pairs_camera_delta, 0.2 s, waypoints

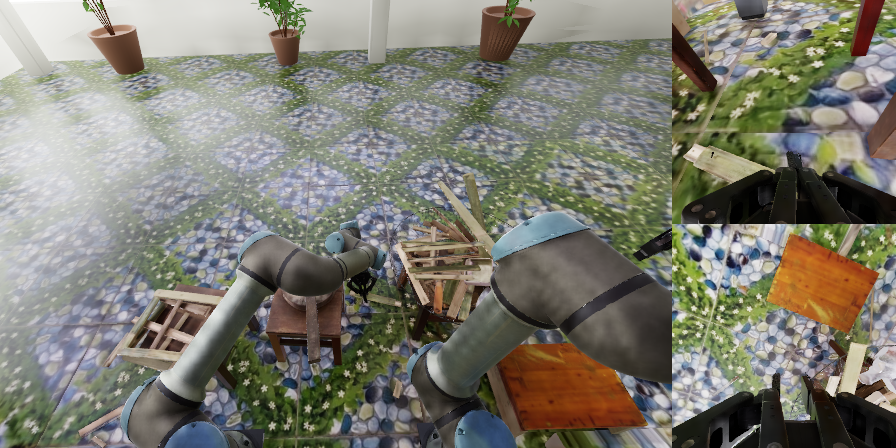R 759 72 755, -5 56 83, -93 28 -25, 25. L 120 308 1259, 21 98 7, -98 21 8, 1. Camera 1150, -3 -68 -73

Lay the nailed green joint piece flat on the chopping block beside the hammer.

R: position x=+0 y=+0 z=+0 rotation rx=+0.0 ry=+0.1 rz=+0.0 grip=+1 | L: position x=+14 y=-23 z=+23 rotation rx=-0.1 ry=+0.0 rz=+0.0 grip=-1
